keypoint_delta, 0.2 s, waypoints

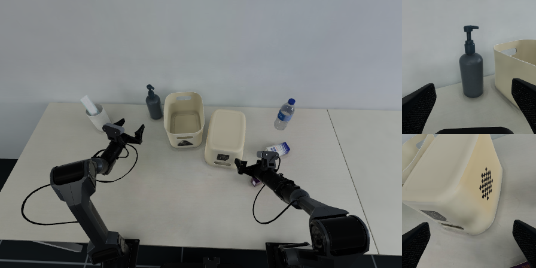R 189 827 413, -38 55 75, 90 42 15, 104. L -308 792 580, 33 12 94, 94 1 -33, 91. Camera 952, -1 83 56, 100 1 0

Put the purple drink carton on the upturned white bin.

R526500488493530477509492510 L500500500504500499496500502
